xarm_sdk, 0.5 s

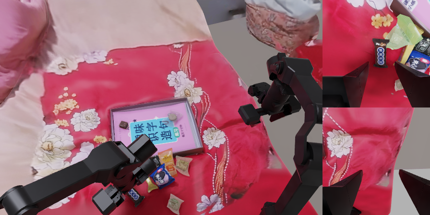R 322 -402 108, -3 0 -100, 14 -99 -1, 69. L 178 54 70, 4 -6 -100, 58 -81 7, 48. Camera -57 -3 803, 57 -9 -82, -15 -99 0
right.set_servo_cartesian([321.5, -401.6, 108.5, -179.6, 1.7, 7.9])
right.set_gripper_position(685)
left.set_servo_cartesian([178.1, 54.2, 69.7, 176.1, 0.1, 35.2])
left.set_gripper_position(477)

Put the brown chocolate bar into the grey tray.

right.set_gripper_position(696)
left.set_servo_cartesian([182.3, 51.7, 21.1, 175.9, 0.8, 33.7])
left.set_gripper_position(473)
